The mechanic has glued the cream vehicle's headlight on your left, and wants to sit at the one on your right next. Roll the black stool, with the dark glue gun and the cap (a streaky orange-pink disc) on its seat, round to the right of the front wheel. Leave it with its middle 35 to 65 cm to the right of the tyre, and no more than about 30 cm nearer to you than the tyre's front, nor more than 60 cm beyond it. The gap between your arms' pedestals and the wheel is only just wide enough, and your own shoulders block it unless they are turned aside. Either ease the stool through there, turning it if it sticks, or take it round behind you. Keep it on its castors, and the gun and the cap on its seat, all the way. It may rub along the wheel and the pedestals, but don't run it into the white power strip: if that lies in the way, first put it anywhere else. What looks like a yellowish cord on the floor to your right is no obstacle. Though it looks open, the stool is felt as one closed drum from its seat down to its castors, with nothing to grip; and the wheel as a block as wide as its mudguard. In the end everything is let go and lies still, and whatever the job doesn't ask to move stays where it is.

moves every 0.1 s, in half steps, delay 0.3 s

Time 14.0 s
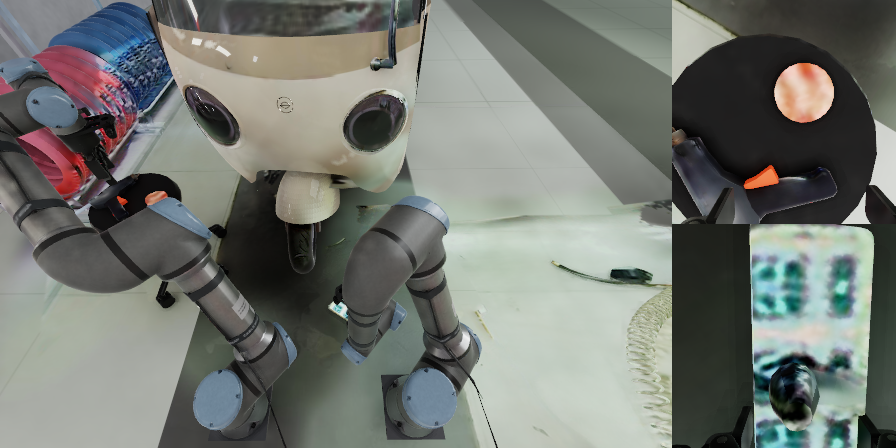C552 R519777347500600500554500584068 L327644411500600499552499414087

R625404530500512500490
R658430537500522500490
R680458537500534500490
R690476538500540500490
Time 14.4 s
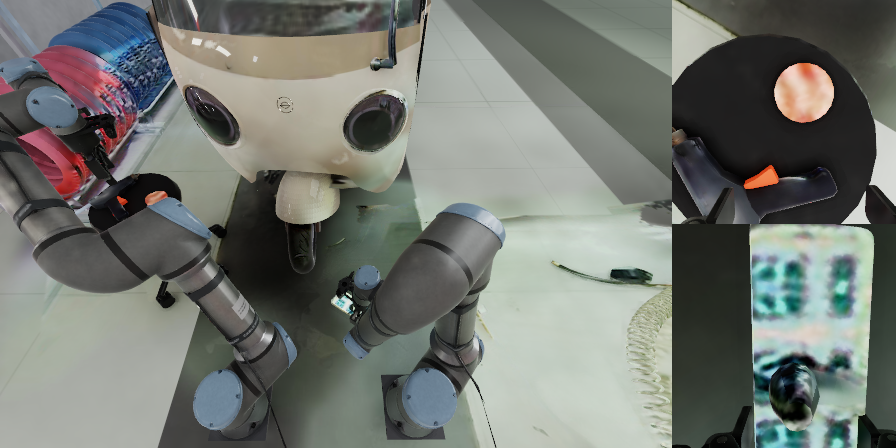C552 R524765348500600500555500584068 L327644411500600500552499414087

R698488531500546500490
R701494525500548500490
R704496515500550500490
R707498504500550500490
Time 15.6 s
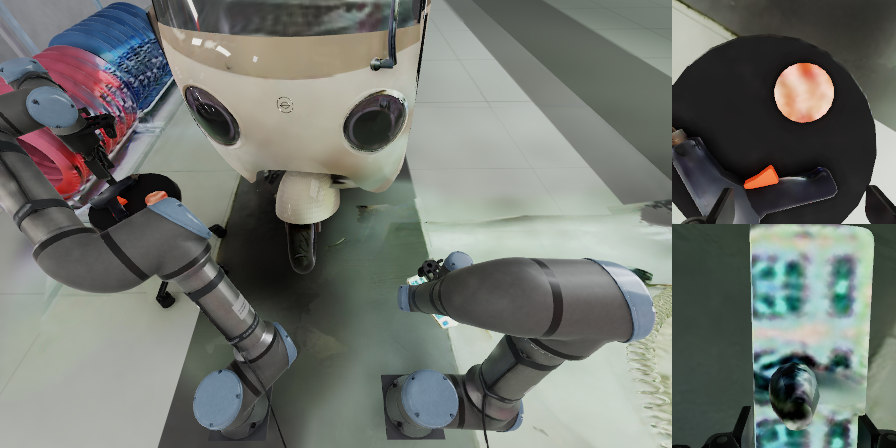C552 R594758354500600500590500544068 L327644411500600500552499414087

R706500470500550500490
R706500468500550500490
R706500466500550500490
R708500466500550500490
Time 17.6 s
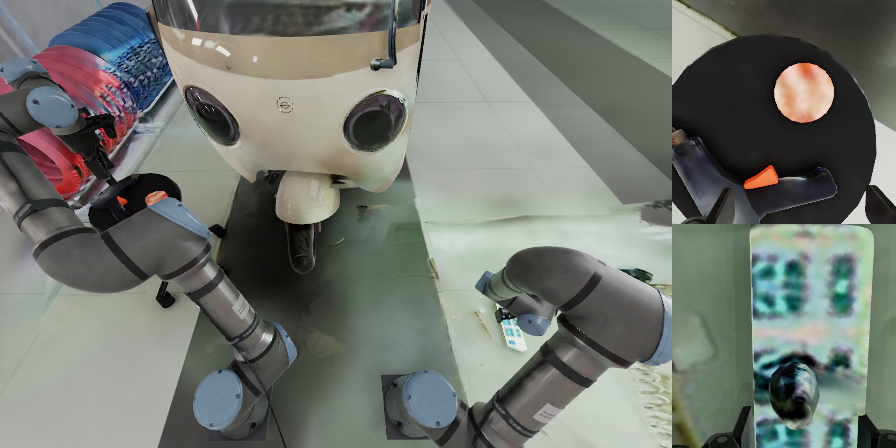C552 R669779343500600500600500491068 L327644411500600500552499414087

hold
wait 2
R500500500500500500520 L500508500
R498500500500500500520 L502516500500502500500
R498500500500500500520 L504532502
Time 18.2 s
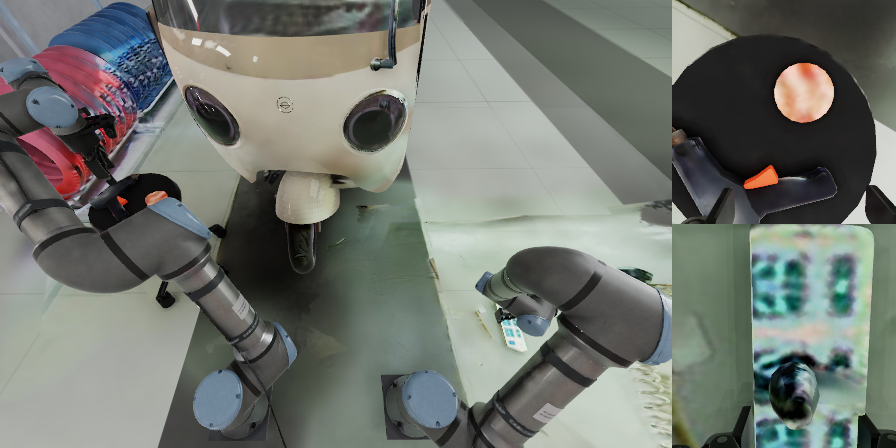C552 R669779343500600500600500491068 L327644411500600500552499414087

R498500500500500500520 L506546501502504502500
R500480500500500500520 L508560503502506502500
R500460500500500500505 L511572505500508500500
R500424500 L511580505500508500500
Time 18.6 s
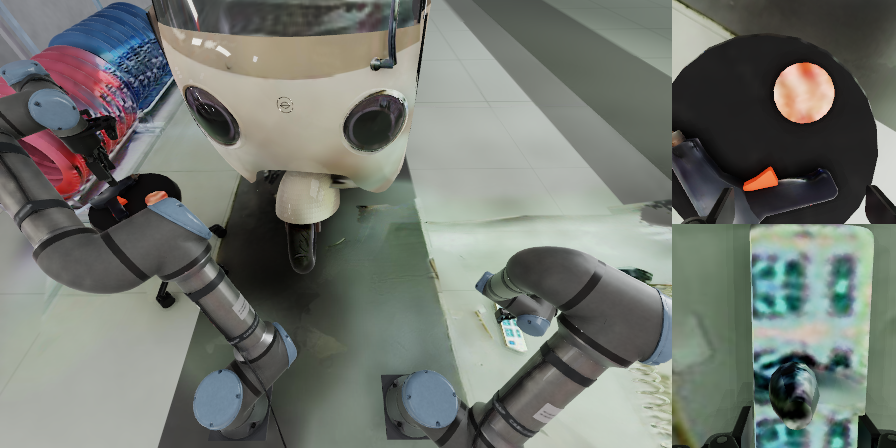C552 R669779343500600500600500491075 L327646411500600499551499414087

R498394500 L511584505500508500500
R500354496 L508586503500506500500
R501324492 L506586501
R509308469 L504588502
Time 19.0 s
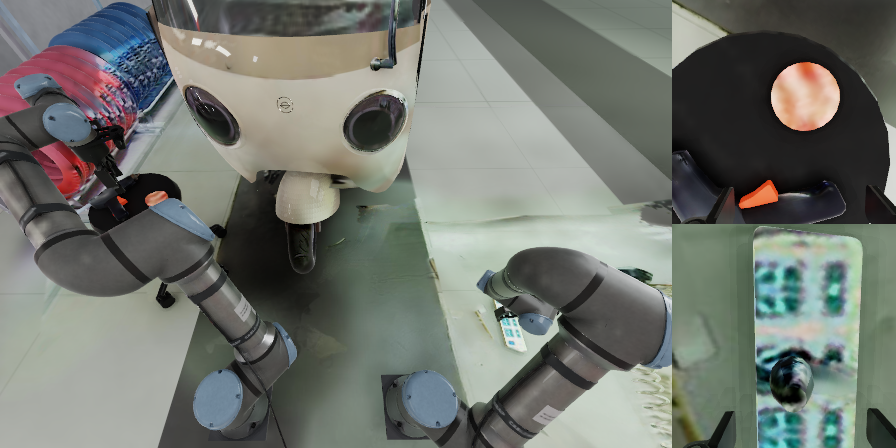C552 R669775343500600500600500491088 L328654412500600500549500413087

R519300450 L504588502
R534310416 L504580502
R546324389 L502570502
R551348379 L502558500
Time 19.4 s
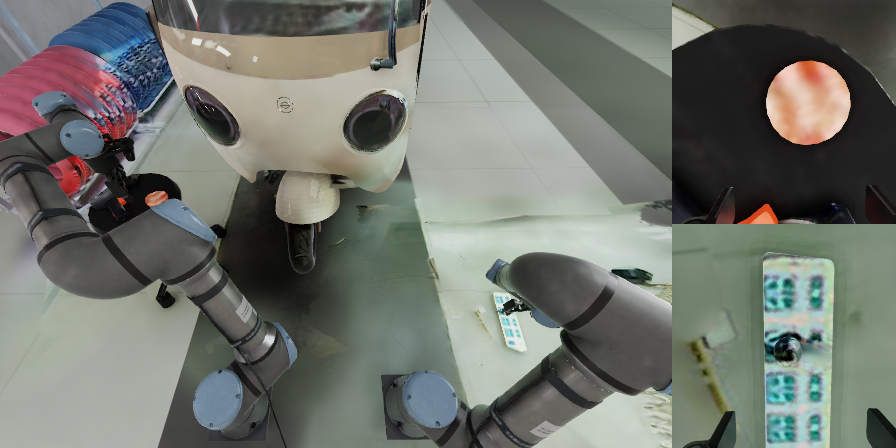C552 R670756342500600500600500491088 L328664412500600500548500412087

R552366376 L502548500
R546392391 L502536500
R539412406 L502528500
R529434429 L502522500
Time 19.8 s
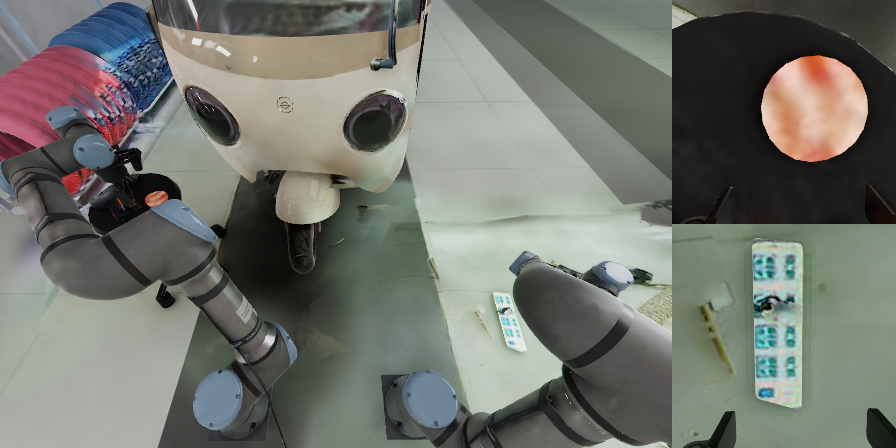C552 R675735331500600500600500491088 L329673412500600500547500412087

R521452448 L502516502
R513468467 L502510502
R508480479 L502508502
R503490490 L502506500
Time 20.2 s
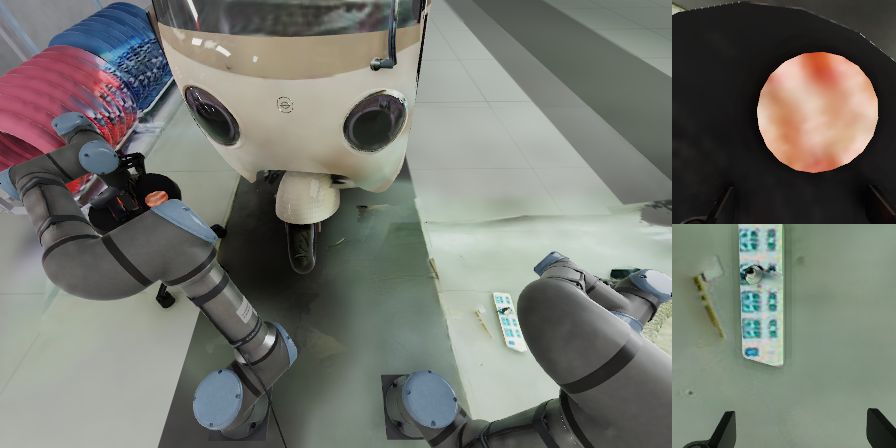C552 R680723319500600500600500491088 L329677412500600500547500412087

R501494494 L502506500
R500496498 L502506500
L502506500
L502506500
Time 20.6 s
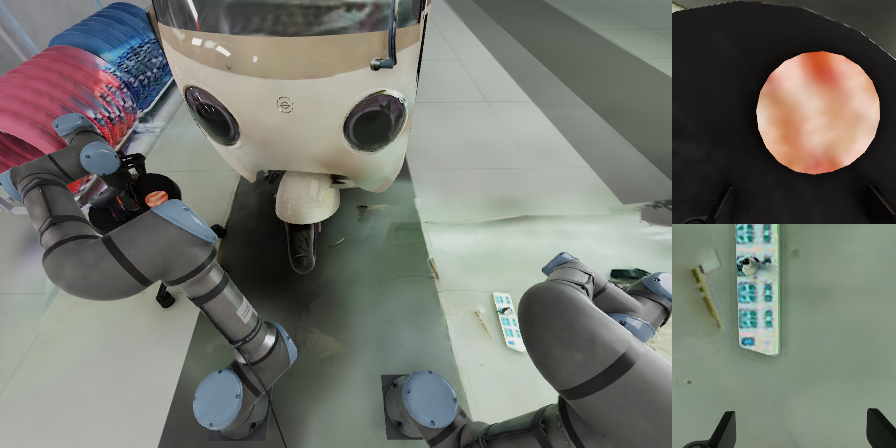C552 R681721316500600500600500491088 L329677412500600500547500412087

L502506500
L507506487
L512508477
L522508452500502500500
L530508431
L539508404500504498500
L549508385
L558506370498504498500
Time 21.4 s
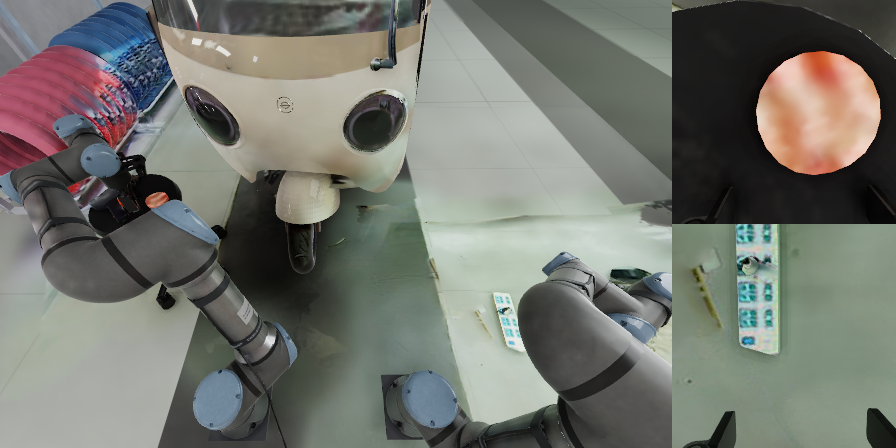C552 R681720316500600500600500491088 L330677410499600500547501412087

L565506363498504498500
L571506361498506498500
L577506362
L584506365
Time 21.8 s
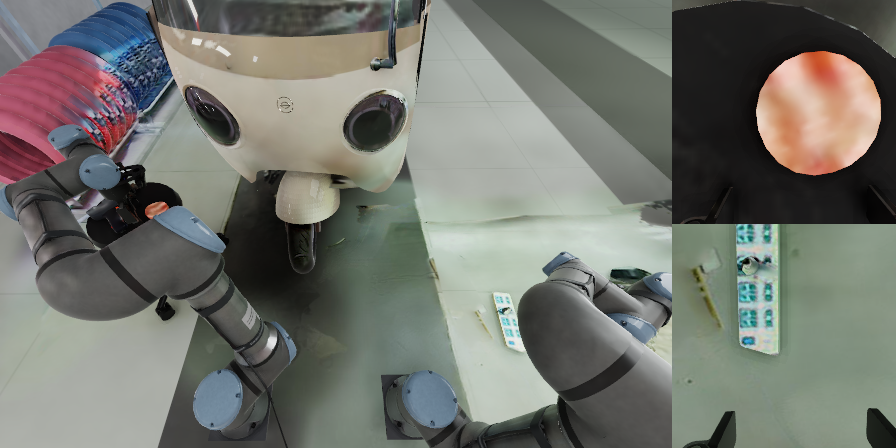C552 R681720316500600500600500491088 L335677397500600501546501411087

L588506367500504500500
L594506372
L601506376500504500500
L607506383500506500500
